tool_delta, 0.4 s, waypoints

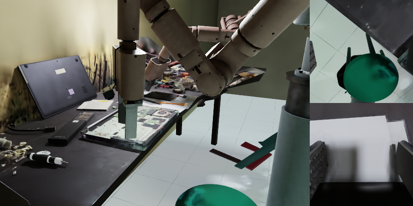R -53 337 1269, -46 85 25, 48 0 88, 59. L -67 243 580, -5 100 2, -29 -3 96, 82. Camera 364, 0 31 95, 100 0 0

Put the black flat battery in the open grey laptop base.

R496501504500499500499 L500500500500500500499
